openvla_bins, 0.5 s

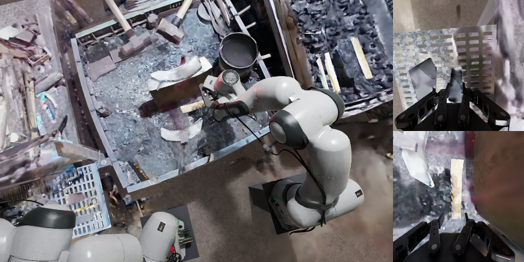R 92 -177 1301, -14 12 98, -33 -94 7, 59. L -790 352 1004, -6 21 98, -26 -95 19, 38. Camera 1304, 0 -18 -98

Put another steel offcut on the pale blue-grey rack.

128 128 128 128 129 129 169 128 128 128 128 128 128 0
